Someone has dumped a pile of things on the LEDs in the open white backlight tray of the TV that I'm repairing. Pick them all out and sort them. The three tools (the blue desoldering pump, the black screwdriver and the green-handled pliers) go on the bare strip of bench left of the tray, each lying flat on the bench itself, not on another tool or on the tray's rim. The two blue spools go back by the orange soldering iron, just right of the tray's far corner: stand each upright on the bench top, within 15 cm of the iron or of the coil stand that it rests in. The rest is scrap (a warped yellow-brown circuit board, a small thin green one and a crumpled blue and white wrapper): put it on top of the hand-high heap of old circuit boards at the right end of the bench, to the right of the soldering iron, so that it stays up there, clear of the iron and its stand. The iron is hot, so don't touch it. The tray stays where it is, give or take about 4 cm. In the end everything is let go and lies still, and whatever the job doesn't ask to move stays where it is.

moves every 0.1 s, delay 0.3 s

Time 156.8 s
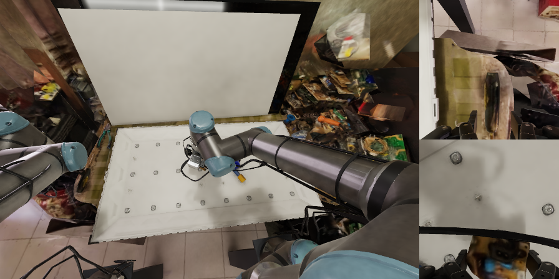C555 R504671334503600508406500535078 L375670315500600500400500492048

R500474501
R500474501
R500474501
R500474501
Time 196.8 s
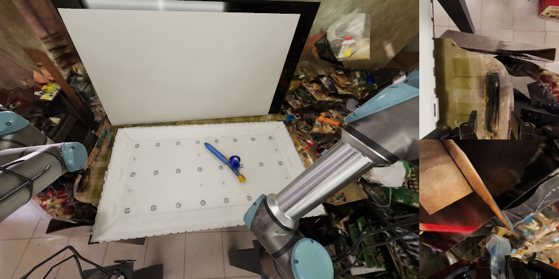C555 R692635402490596527430512430018 L375670315500600500400500492048

R500503501
R499503501
R499504500
R499504500
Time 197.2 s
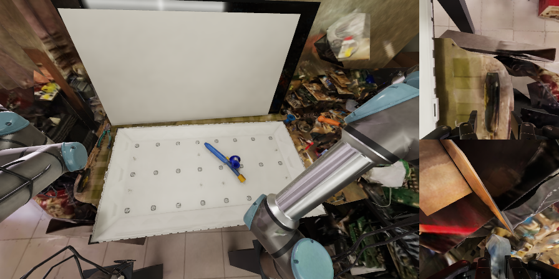C555 R692636402490596527430512430018 L375670315500600500400500492048

R499504500
R499504500
R500503501
R500502501500500500514
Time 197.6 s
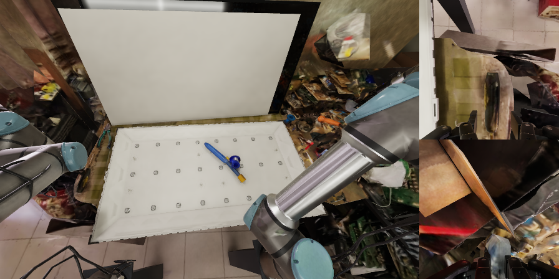C555 R692637402490596527430512430018 L375670315500600500400500492048

R500501501500500500513
R499501501500500500513
R499500500500500500513
R499500500500500500512
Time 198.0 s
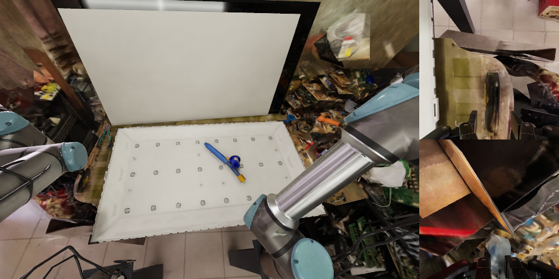C555 R692638402490596527430512430018 L375670315500600500400500492048

hold
hold
hold
hold
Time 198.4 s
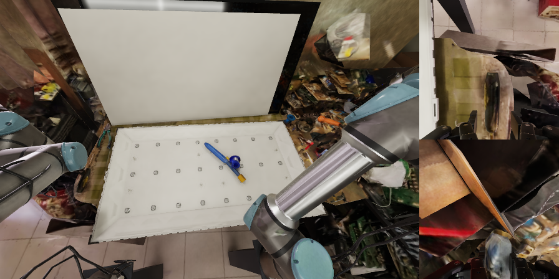C555 R692638402490596527430512430031 L375670315500600500400500492048

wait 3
R500499500500500500507
R500499500500500500507
R500500500500500500507
R500500500500500500507
hold
hold
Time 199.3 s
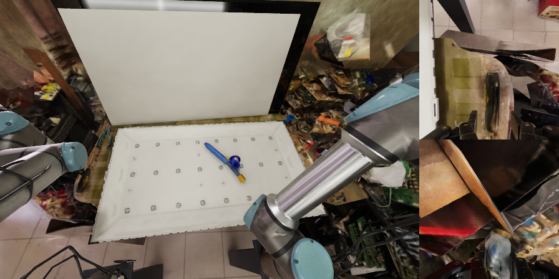C555 R692638402490596527430512430033 L375670315500600500400500492048

hold
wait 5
R501500500500500500512
R501500500500500500512
R501500500500500500512
